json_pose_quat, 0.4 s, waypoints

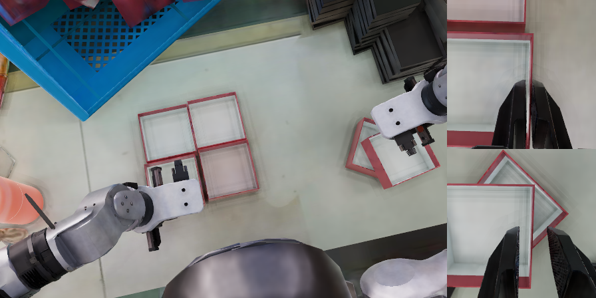R 223 -286 71, -6 27 -96, 98 19 0, 21. L 169 73 32, -2 -44 -90, -100 0 2, 2. Camera 105 16 708, 22 -5 -98, -21 -98 0
{"right": {"position": [0.223, -0.286, 0.071], "rotation": [0.109, -0.630, -0.764, -0.087], "gripper": 0.021}, "left": {"position": [0.169, 0.073, 0.032], "rotation": [0.165, 0.692, -0.686, 0.151], "gripper": 0.002}}

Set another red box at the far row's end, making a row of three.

{"right": {"position": [0.223, -0.291, 0.064], "rotation": [0.104, -0.634, -0.762, -0.082], "gripper": 0.000}, "left": {"position": [0.175, 0.067, 0.030], "rotation": [0.156, 0.694, -0.685, 0.155], "gripper": 0.000}}
